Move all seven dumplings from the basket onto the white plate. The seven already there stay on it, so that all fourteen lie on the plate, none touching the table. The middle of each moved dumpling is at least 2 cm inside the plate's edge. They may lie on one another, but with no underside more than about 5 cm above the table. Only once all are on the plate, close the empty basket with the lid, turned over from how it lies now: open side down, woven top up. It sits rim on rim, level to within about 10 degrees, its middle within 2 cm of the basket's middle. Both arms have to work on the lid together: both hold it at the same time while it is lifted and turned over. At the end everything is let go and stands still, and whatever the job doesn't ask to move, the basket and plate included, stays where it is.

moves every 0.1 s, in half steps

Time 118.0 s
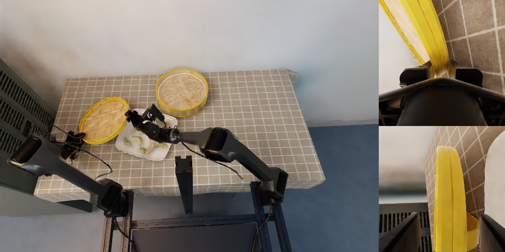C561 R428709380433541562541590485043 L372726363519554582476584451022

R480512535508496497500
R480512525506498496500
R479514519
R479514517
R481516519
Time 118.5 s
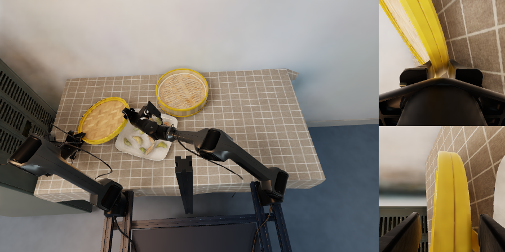C561 R424711386433539563543590489043 L372726363518553583476584451022

R489510513
R495506508
hold
hold
hold
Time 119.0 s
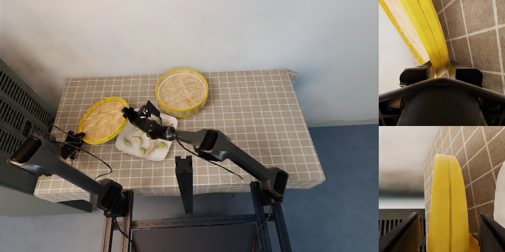C561 R423713387433540563543590489043 L372726363518553583476584451022

hold
R500500498500498500494
R500500498500498500494
R500500498500500500488
R502500500500500500488
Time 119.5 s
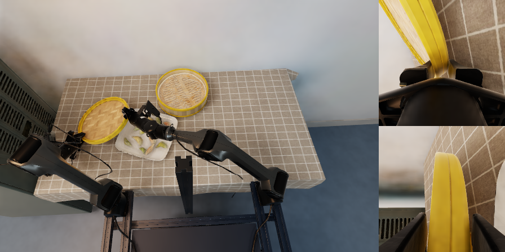C561 R422713387433540562543590489030 L372726363518553583476584451022

R502500500500500500488
R502500500500500500488
R502500500500500500488
R502500500500500500494
R502500500500500500494
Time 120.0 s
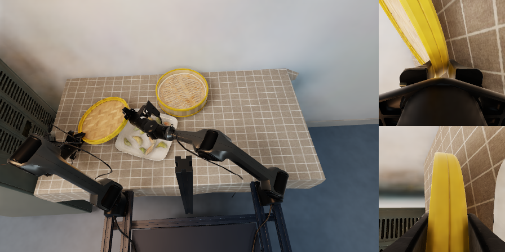C561 R423713387433540562543590489025 L372726363518553583476584451022

R500498500500500500494
R500498500500500500504
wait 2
R510492503 L508488507502502502500
R520484505502502502500 L517476513502506504500
R530474508504502506500 L525458522506510506500
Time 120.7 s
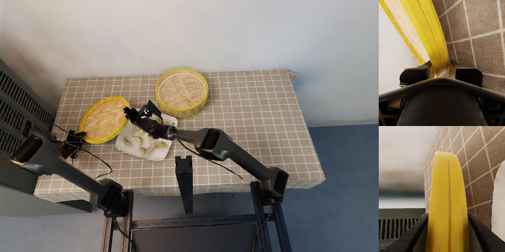C561 R425711387433539563542590489025 L373724364519553582475584452022

R534466508505502508500 L530446528507512509500
R541462513507500510500 L538436533509514509500
R545462515511498509500 L546430535511516511500
R547462521515494509500 L552430537515518511500
R546464525520490507500 L556430538517518509500
